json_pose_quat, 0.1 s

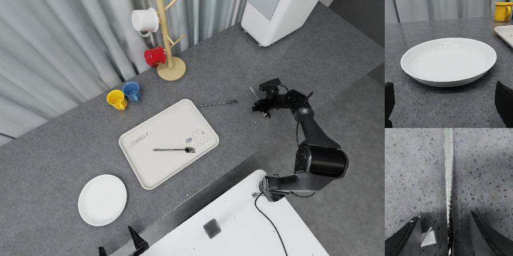R 310 -501 13, 46 -10 -88, -20 -98 0, 44. L 182 290 56, 99 0 -16, -2 -99 -12, 100. Camera 155 -4 760, 29 -20 -93, -56 -83 0
{"right": {"position": [0.310, -0.501, 0.013], "rotation": [0.025, 0.965, -0.099, 0.242], "gripper": 0.044}, "left": {"position": [0.182, 0.290, 0.056], "rotation": [0.038, -0.760, 0.045, -0.648], "gripper": 0.100}}

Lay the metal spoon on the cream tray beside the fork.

{"right": {"position": [0.309, -0.501, 0.011], "rotation": [0.023, 0.965, -0.103, 0.242], "gripper": 0.045}}
